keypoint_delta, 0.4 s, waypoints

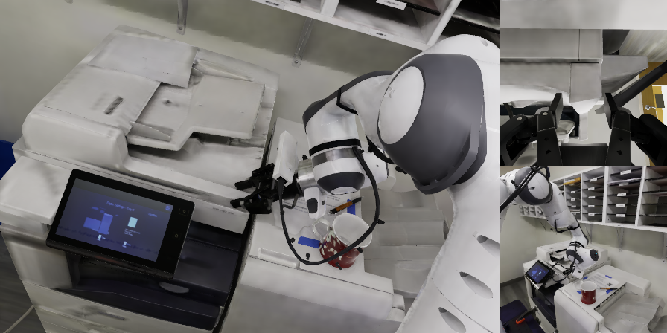R 119 692 594, -77 63 13, -16 0 -99, 53. Camera 727, 15 70 70, 98 -21 0

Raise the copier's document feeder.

R501502497491501449508500552
